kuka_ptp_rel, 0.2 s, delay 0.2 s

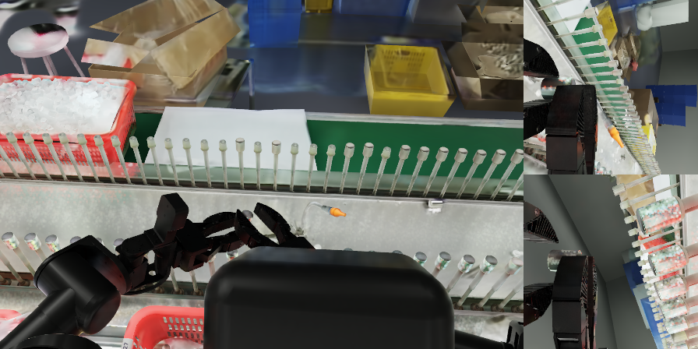R joints -32 -37 77 -110 127 18 27, 454 85 378, 77 64 0, -60 72 34, 45. L joints 5 50 -15 -125 38 24 -16, 447 103 343, 60 -72 -34, -77 -64 1, 25. Camera -48 37 1063, 67 3 -75, 5 -100 0

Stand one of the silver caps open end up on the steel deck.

R: GRIP(43.6)
L: PTP_REL {A1 -0.06, A2 0.11, A3 0.26, A4 -0.42, A5 0.22, A6 0.37, A7 0.18}
L: GRIP(15.1)
